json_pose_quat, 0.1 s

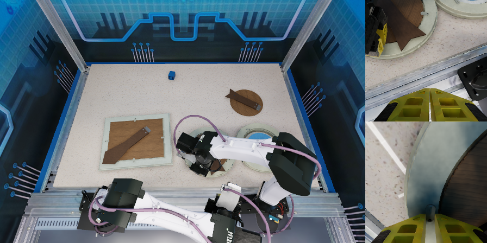R 133 -73 33, -1 -1 -100, 87 -50 0, 8. L 1 -132 124, 65 -25 -72, -37 -93 -1, 0. Camera -108 4 844, 50 0 -87, 0 -100 0
{"right": {"position": [0.133, -0.073, 0.033], "rotation": [0.004, 0.865, 0.501, -0.006], "gripper": 0.008}, "left": {"position": [0.001, -0.132, 0.124], "rotation": [0.065, 0.911, -0.174, 0.369], "gripper": 0.000}}

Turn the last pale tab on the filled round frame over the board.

{"right": {"position": [0.135, -0.071, 0.029], "rotation": [0.002, 0.969, 0.248, -0.007], "gripper": 0.007}}
